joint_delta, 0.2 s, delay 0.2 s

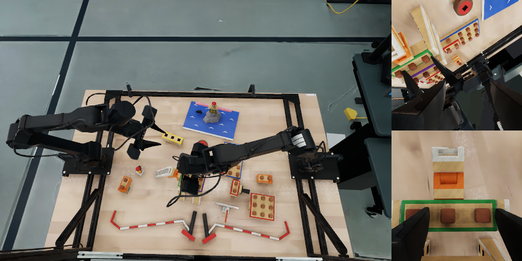R joints 12 120 103 -45 13 22, -65 55 145, 12 50 -86, 97 -24 0, 59. L joints 9 55 54 -37 6 -139, 24 152 255, 0 -78 -63, 81 -37 46, 42. Camera -307 13 1034, 42 1 -91, 2 -100 0

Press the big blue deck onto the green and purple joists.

R509435493437505509501 L500500500500500500501
